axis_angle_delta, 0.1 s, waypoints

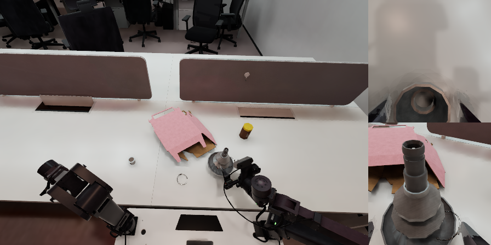R 217 -139 141, 85 39 -35, 42 -91 1, 86. L 153 594 29, 19 36 -91, 89 -46 0, 67. Camera -100 75 817, 64 0 -77, 2 -100 2

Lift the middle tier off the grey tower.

right position: 2.6 1.7 -0.9; rotation: 0.65 -0.25 0.72 1.5; gripper: 8.6
left position: 0.2 0.3 0.5; rotation: 0.91 -0.33 0.25 0.8; gripper: 7.0
